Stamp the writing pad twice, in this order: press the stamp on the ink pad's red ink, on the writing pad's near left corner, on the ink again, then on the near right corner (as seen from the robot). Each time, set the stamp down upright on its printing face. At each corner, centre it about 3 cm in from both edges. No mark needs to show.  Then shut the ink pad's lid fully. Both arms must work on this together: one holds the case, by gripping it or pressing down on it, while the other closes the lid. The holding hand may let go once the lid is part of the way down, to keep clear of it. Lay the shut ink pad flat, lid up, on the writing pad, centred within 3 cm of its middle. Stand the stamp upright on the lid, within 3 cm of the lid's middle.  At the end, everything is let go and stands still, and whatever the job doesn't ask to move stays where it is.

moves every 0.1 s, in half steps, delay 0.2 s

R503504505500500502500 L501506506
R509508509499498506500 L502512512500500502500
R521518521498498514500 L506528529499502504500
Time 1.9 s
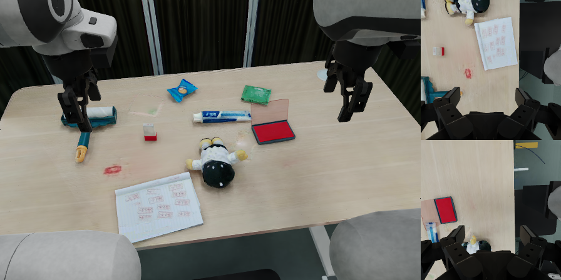C548 R564610372500600499506499400085e574524255 L440608363501600499506499400085e448524245

R531530535497496522500 L508544546499502508500
R540544548496496530477 L511566562498504512500
R543556556493494533477 L512582572496504514500
R538554558492494531478 L511582568494502513500
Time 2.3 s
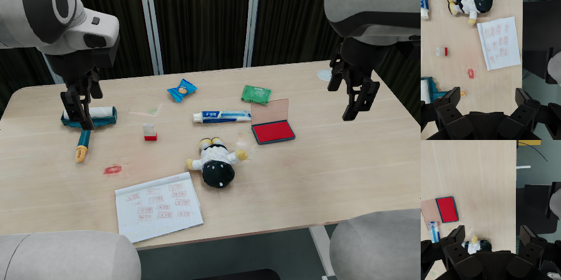C548 R567611374494600500508500400084e575523257 L441609366500600501505501400085e448523248

R538554562492494531479 L510584570494502513500
R537552566492494531486 L510580576494502513500
R539552570491494533487 L509576580496502516500
R543554571491494533486 L510576584496502516484
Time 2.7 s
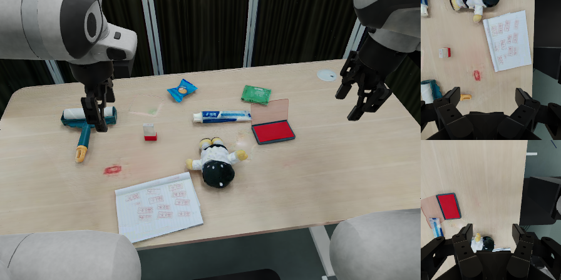C548 R574617380479598498510500401055e578520267 L443619375495600501503501400085e448519260

R546556573491494533486 L512580587496500516484
R547558571491492533487 L512582587496500514485
R545558569489492533485 L510584588496502514494
R545556567489492533486 L508584588498502514495
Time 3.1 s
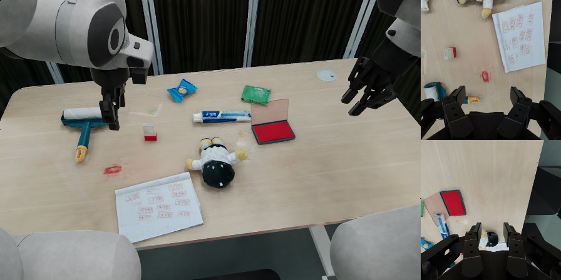C548 R581623388463593496513501401034e579517283 L445629384488599501501501400070e448516275

R547556567489492533486 L508584588498502514495
R545554567490490531486 L510584588498500514495
R546552563490490531488 L510584588498500512495
R546552561492492529489 L512584588498502512500
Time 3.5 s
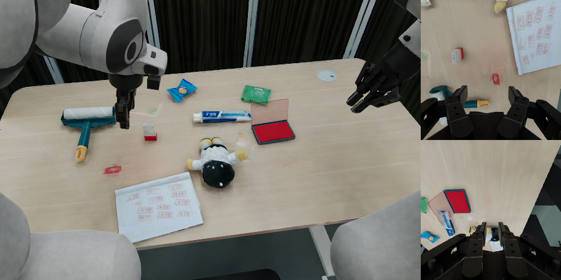C548 R588630395448585493515501401020e579517303 L446639395482598501499501400064e448517292

R543548554492492527491 L510582584498502512500
R540544548494494525492 L511578578499502510500
R532536543495494522491 L513570568499500508500
R525528536496496518500 L512558558501500506500
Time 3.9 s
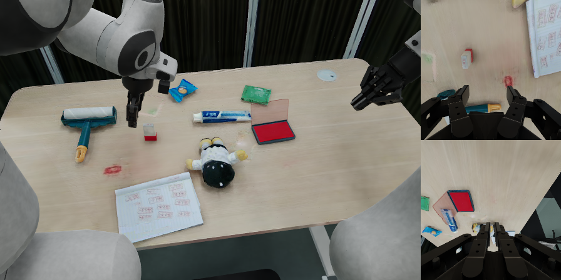C548 R594636402438577488519500402005e579523323 L447648405475597501497500400059e447520308

R515518526496498514500 L513548548501500506494
R503510519499498510500 L512540542501500506494
R498506514499498508499 L509534536501500506494
R494502511501498508499 L508530531
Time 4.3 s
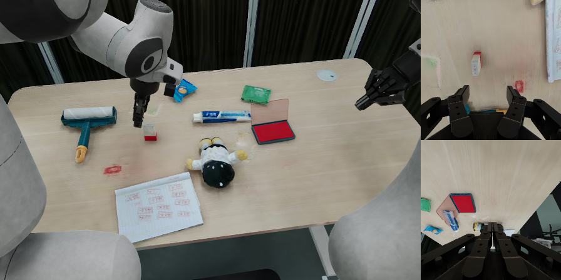C548 R598639406433573486520499402001e581528333 L448655412473596500497499400056e447524318

R495502509501500508499 L504530527
R495504507499500508499 L503528525501500506500
R497506506 L503528525501500506500
R499508504 L503528523501500506500
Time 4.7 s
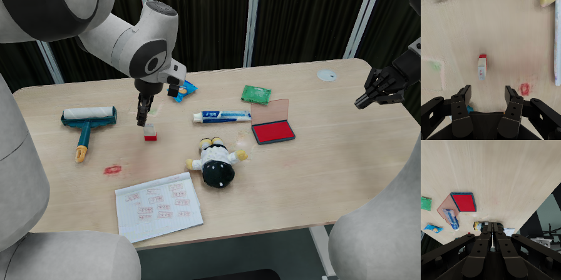C548 R598639407432572485521500402001e581529334 L450658415472596501496500400053e447527322

R501506504 L501524520
R499504504 L500522516
R500498502 L498518512
R500496500 L499516510
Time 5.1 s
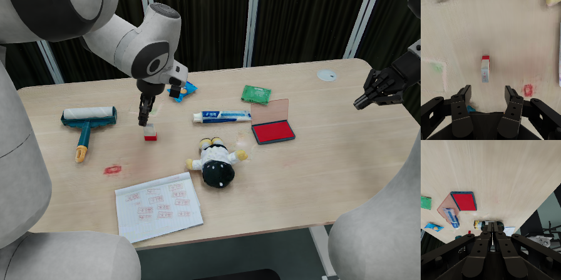C548 R598640407431570485521500402001e582531336 L450659417471596501495500400053e447528324

R500494498 L499514510
R500496498 L499514510
R499496496 L501514508
R499496496 L501512506
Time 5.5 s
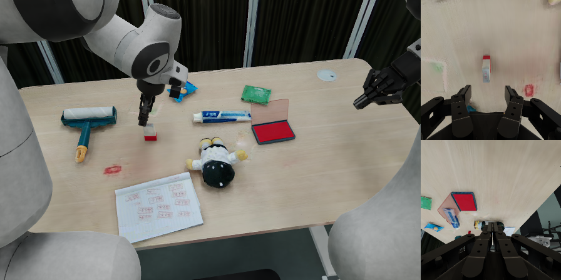C548 R598640408431570485521500402001e582531337 L450660417470595501495500400053e447528325

R499496496 L501508504
R499496496
R499496496
R499496496 L498494500
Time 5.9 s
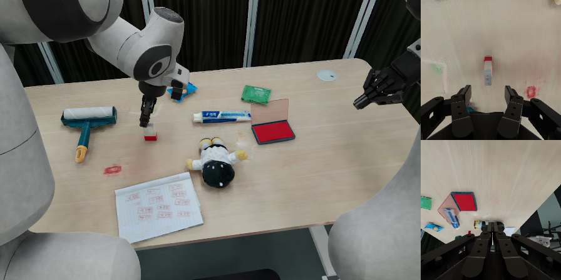C548 R598640408431570485521500402001e582531337 L450662418469595501496500400053e448529327

R499496496 L498494498
R499496496 L499496496
R499496496 L499496496
R499498496 L499496496
R499498496 L499496496
R499500496 L499496496
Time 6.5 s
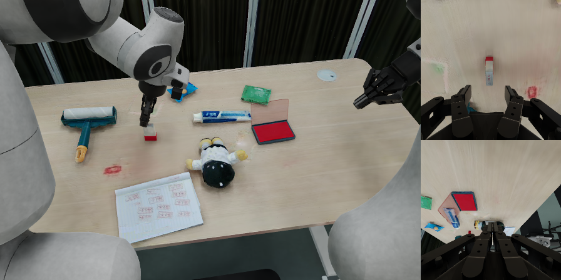C548 R598640408431570485521500402001e582531337 L450662419469595501496500400053e448530327

L499496496
L499496496
L499496496
L499496496
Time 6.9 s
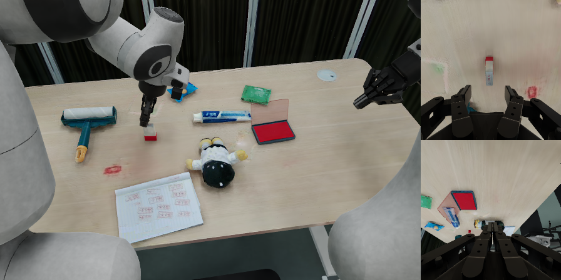C548 R597640407430570485521500402001e582530336 L450662419469595501496500400053e448530327

L499496496
L499496496
L499496496
L499498496
L499498494
L499500494
L499500496
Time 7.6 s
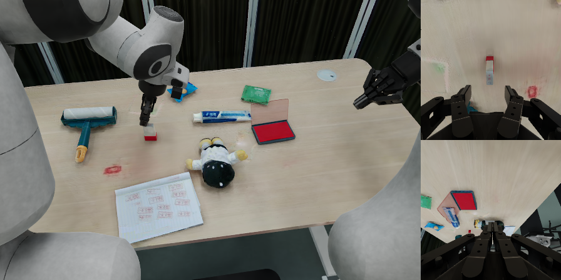C548 R597640407430570485521500402001e582530336 L450661419469595502496500400053e448529327

hold
hold
hold
hold
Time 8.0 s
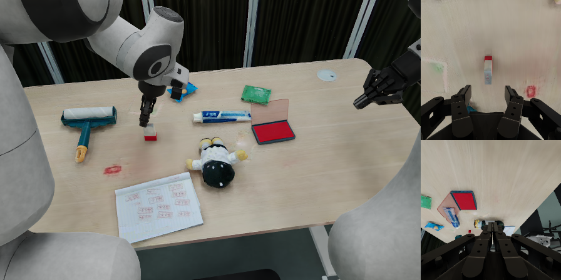C548 R597640407430570485521500402001e582530336 L450661418469595501496500400053e448529326

L500506502
L502512502
L502526502
L504540503
L503556505500498500500
L505570509
L506574513500496498494
L508574515500498498494
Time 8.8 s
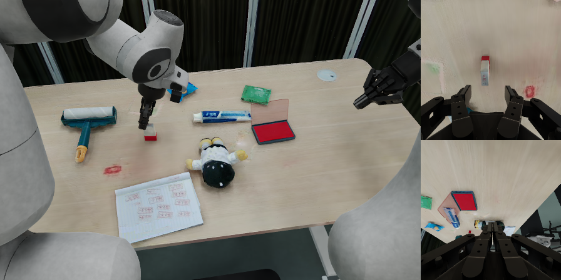C548 R597640407430570485521500402001e582530336 L449664417469595501495499400053e448530327

L510562518502498498492
L509550521
L509536523504498501489
L509526523502498500491
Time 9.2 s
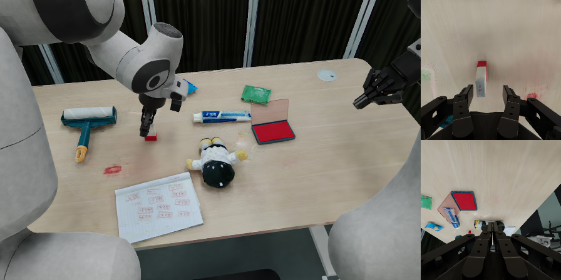C548 R597640407430570485521500402001e582530336 L449671415469595500496499400046e447532331

L509522523502498500492
L511520524
L511520524
L511520524
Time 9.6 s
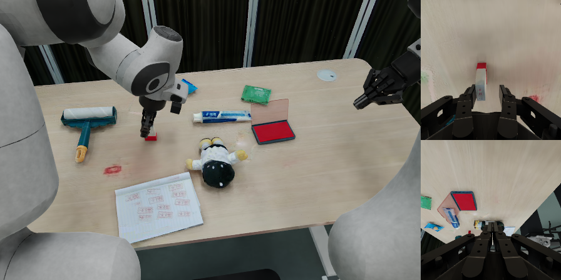C548 R597640407431570485521500402001e582530336 L449672416469595500496499400036e447533332

L509520521
L508518517
L505512511
L499504506
L498498502502500500464
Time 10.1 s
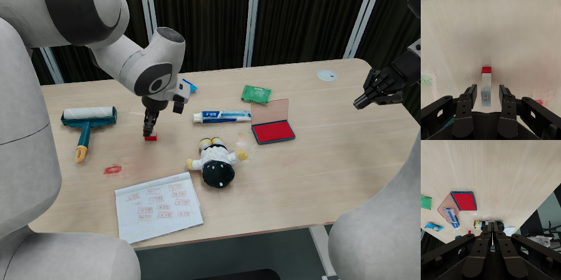C548 R597640407431570485521500402001e582530336 L450675418469595500497499400036e448535334

L496492497502500500464
L499492496502500500466
L499492494500500500481
L499492494500500500486
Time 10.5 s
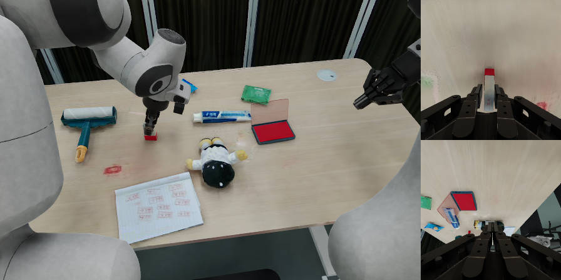C548 R597640407431570485521500402001e582530336 L450676419469595501497500400017e448536335

L499492492500500500486
L499492492500500500486
L499492492
L499492492
L499494492
L499496492
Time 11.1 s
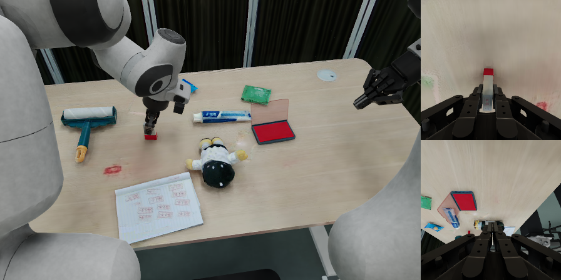C548 R597640407431570485521500402001e582530336 L450675419469595501497500400014e448536335

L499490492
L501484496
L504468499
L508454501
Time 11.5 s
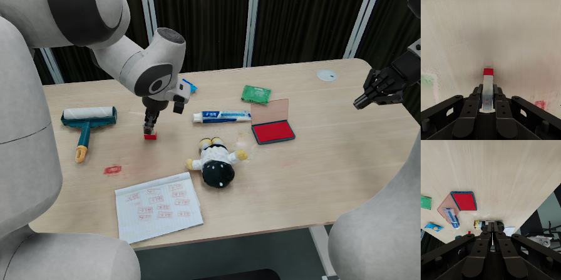C548 R597640407431570485521500402001e582530336 L450674419469595501497500400014e448535334

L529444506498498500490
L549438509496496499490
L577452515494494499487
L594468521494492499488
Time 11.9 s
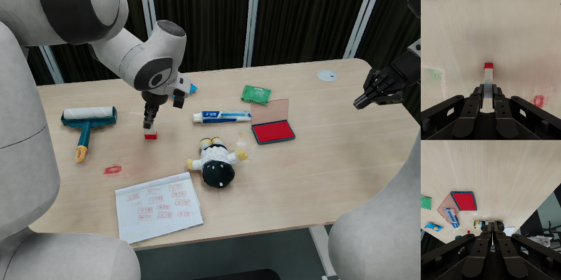C548 R597640407431570485521500402001e582530336 L451668420469595503497503400013e449533331

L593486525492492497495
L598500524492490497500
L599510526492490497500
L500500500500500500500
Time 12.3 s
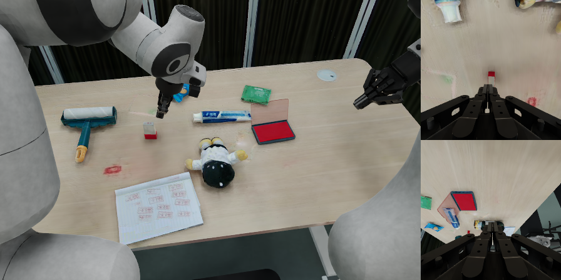C548 R597640407431570485521500402001e582530336 L462660421468595503498503400001e452531328

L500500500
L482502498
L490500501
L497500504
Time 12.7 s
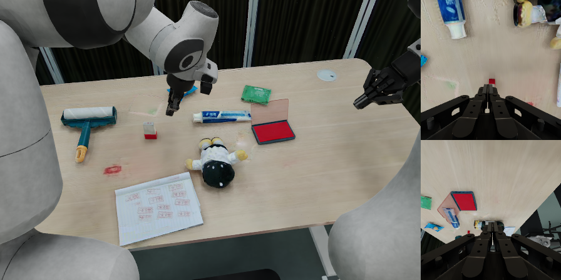C548 R597640407431570485521500402001e582530336 L468659421467594503500503400001e454531328

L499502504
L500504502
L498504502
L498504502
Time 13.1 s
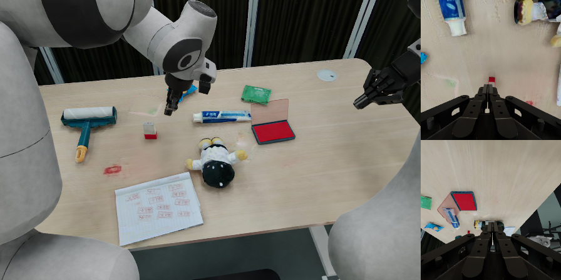C548 R597640407431570485521500402001e582530336 L467659421467594503500503400001e454531328

hold
hold
L504502501
L504502501
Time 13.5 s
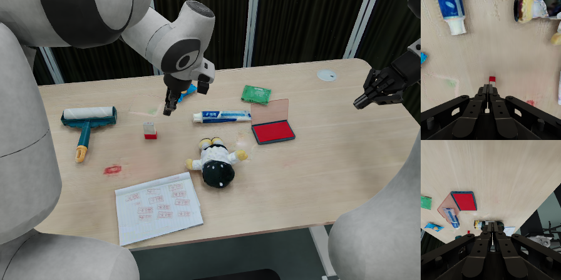C548 R597640407431570485521500402001e582530336 L466659421468595503499503400001e453531328

L504502501
hold
hold
hold
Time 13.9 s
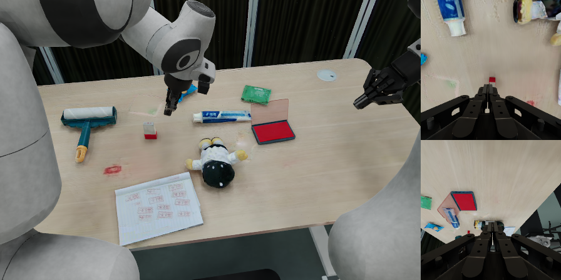C548 R597640407431570485521500402001e582530336 L467659421468595503498503400001e453531328

hold
L496504501
L492504501
L480506499498498500514
L470508498498500500511
L454510496498502498526
L446510496496502497515
L454508496498502498515
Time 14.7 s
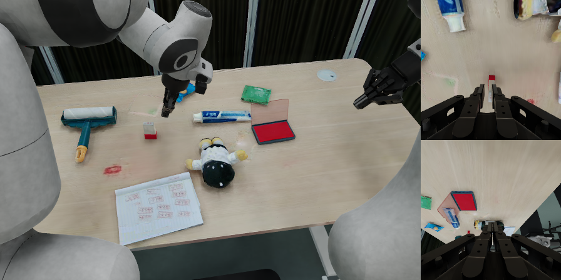C548 R597640407431570485521500402001e582530336 L464659421468595503499502400013e452531328

L456506496498502500517
L464504495498502498514
L471502494498504500513
L475500494
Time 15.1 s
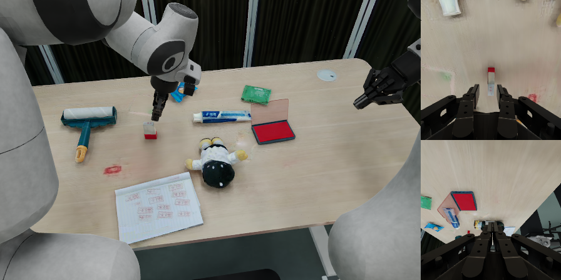C548 R597640407431570485521500402001e582530336 L457661421469595501498501400035e450531329

L477500495500502500511
L478498495500502498511
L478498497500502498510
L476496497
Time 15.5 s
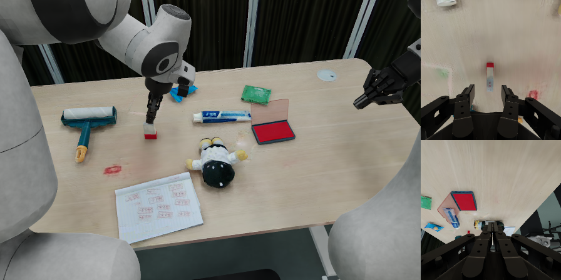C548 R597640407431570485521500402001e582530336 L454662421469595501497500400048e449531329

L477496495
L485496494
L491494495
L495494495
